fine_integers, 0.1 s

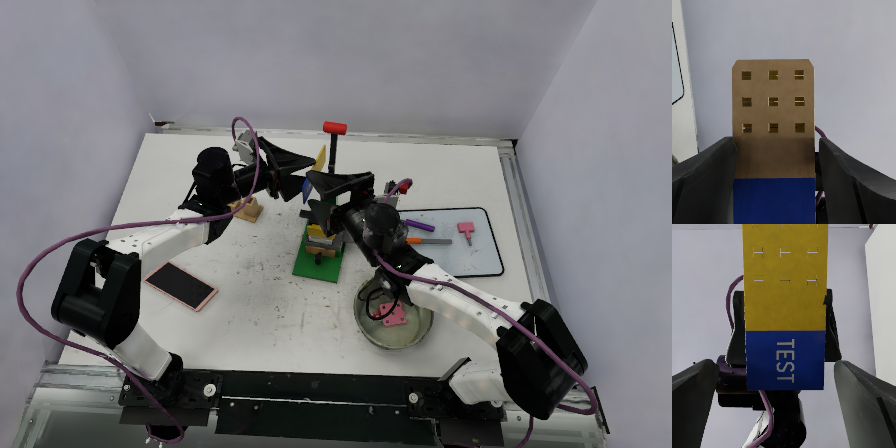R 331 2 298, 85 52 -1, -2 2 -100, 79. L 386 21 291, 53 -85 -2, 2 -1 100, 56. Camera -152 -48 935, 54 1 -84, 3 -100 1
33135,187,29796,-14181,8176,-7712,7933,38613,2084,29140,15410,4536,4297,5566

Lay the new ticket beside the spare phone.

33522,66,29448,-14105,8608,-8138,8031,38798,2213,29223,15401,4489,4220,1385
